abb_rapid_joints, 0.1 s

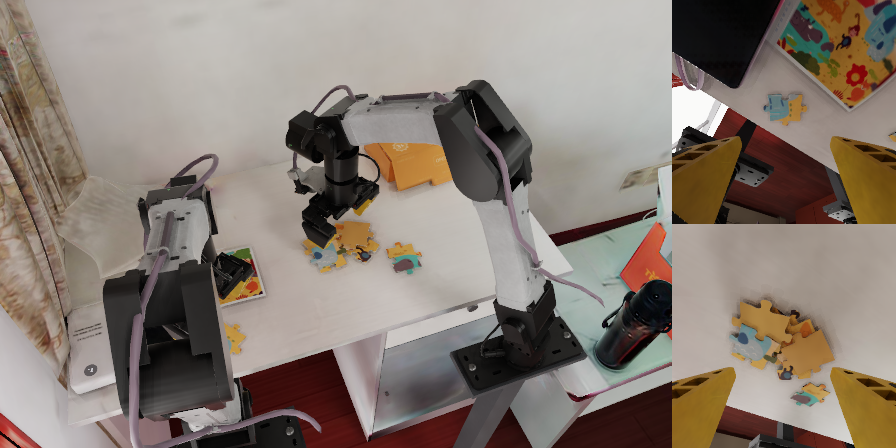R joints 31 116 87 -62 0 0, 322 -44 59, -1 0 -100, 52 -86 -1, 93. L joints -7 75 50 -66 1 -46, 192 214 93, -2 0 -100, 62 -78 -1, 90. Camera -301 187 852, 61 -21 -77, -33 -94 0
T_ROB_R: MoveAbsJ [31.4,115.9,87.0,-61.9,0.3,0.1], vmax, fine, tool0;
T_ROB_R: g_MoveTo 92.8;
T_ROB_L: MoveAbsJ [-7.2,74.8,49.6,-66.1,0.6,-45.7], vmax, fine, tool0;
T_ROB_L: g_MoveTo 90.3;

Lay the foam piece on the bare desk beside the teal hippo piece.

T_ROB_R: MoveAbsJ [31.3,116.2,87.0,-61.9,0.3,0.1], vmax, fine, tool0;
T_ROB_R: g_MoveTo 93.7;
T_ROB_L: g_MoveTo 91.2;
